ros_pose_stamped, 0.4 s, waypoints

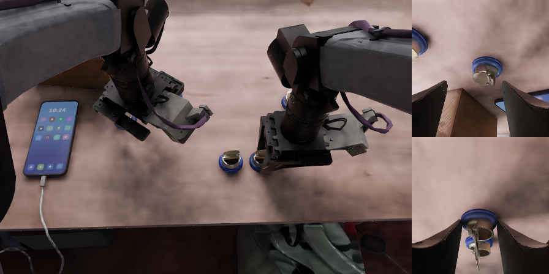R 335 -98 15, -3 0 -100, -100 -4 3, 42. L 422 149 46, 12 -1 -99, -84 54 -11, 67. Camera 58 5 544, 52 1 -86, 2 -100 0
right_pose: {position: {x: 0.3353, y: -0.0978, z: 0.0154}, orientation: {x: 0.721, y: -0.693, z: -0.009, w: 0.010}}
right_gripper: {position: 0.0421}
left_pose: {position: {x: 0.4219, y: 0.1487, z: 0.0456}, orientation: {x: -0.479, y: 0.876, z: -0.033, w: 0.049}}
left_gripper: {position: 0.0666}

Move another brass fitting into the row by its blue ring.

right_pose: {position: {x: 0.3364, y: -0.0979, z: 0.0180}, orientation: {x: 0.721, y: -0.693, z: -0.006, w: 0.006}}
right_gripper: {position: 0.0592}
left_pose: {position: {x: 0.4219, y: 0.1486, z: 0.0455}, orientation: {x: -0.479, y: 0.876, z: -0.034, w: 0.049}}
left_gripper: {position: 0.0402}
